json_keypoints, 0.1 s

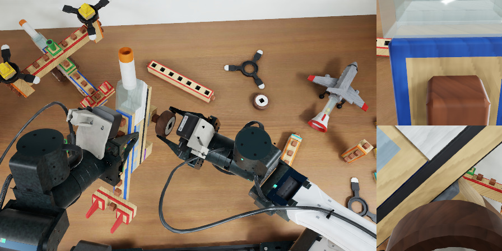R 257 59 316, 50 86 -10, 85 -47 24, 51. L 232 140 343, 71 -49 -51, -51 -85 10, 32. Camera 30 27 893, 36 -1 -93, -5 -100 -1
{"right": {"points": [196.7, -43.6, 327.3, 227.1, 76.1, 307.1, 287.4, 42.6, 324.1]}, "left": {"points": [146.5, 198.8, 403.8, 218.3, 118.2, 345.2, 244.8, 162.3, 340.0]}}

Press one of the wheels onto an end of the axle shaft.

{"right": {"points": [198.9, -41.2, 325.4, 247.4, 68.5, 310.3, 272.9, 54.2, 317.5]}, "left": {"points": [146.4, 198.5, 403.9, 226.4, 131.7, 343.6, 236.6, 148.8, 341.6]}}
